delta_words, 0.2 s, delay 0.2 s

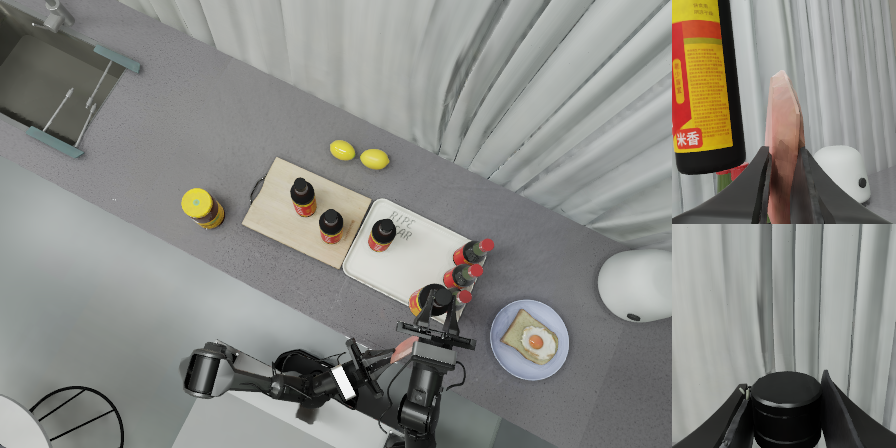R 200 908 54, 24 -7 97, 97 0 -24, 30. L 127 1127 -62, 84 -35 41, 48 15 -86, 10. Camera 1418, 0 98 21, 100 0 0

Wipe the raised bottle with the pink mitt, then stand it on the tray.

R right 2 down 1 away 1 cw 1 close 30 L right 5 up 3 away 7 tipnear 1 ccw 1 tipright 1 close 10
